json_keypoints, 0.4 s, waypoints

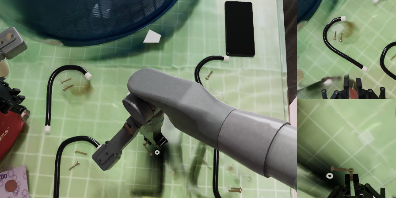R 449 41 8, 0 0 -100, 66 75 0, 5. L 482 326 153, 31 -36 -88, -76 -66 0, 13. Camera 148 25 965, 39 2 -92, 6 -100 0
{"right": {"points": [449.2, 40.6, 128.3, 440.7, 31.2, 8.3, 457.5, 50.1, 8.3]}, "left": {"points": [445.1, 368.5, 258.5, 469.5, 315.0, 152.6, 494.2, 336.4, 152.5]}}

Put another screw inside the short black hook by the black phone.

{"right": {"points": [447.9, 40.6, 130.8, 440.8, 33.3, 10.8, 454.1, 48.2, 10.8]}, "left": {"points": [445.1, 368.5, 258.4, 469.5, 315.0, 152.5, 494.2, 336.4, 152.4]}}
